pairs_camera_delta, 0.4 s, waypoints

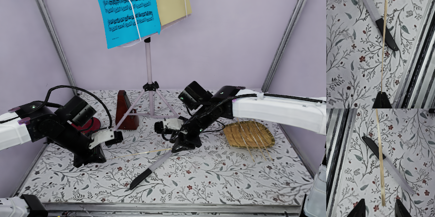R 37 126 619, -56 65 52, -11 -68 73, 34. L -197 168 592, 40 62 67, 31 60 -74, 1. Camera 663, -2 -76 -65

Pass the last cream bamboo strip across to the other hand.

R: position x=-13 y=+11 z=+5 rotation rx=-2.0 ry=-0.8 rz=+1.3 grip=+1 | L: position x=+6 y=-6 z=-3 rotation rx=+1.3 ry=+2.1 rz=-0.2 grip=-1
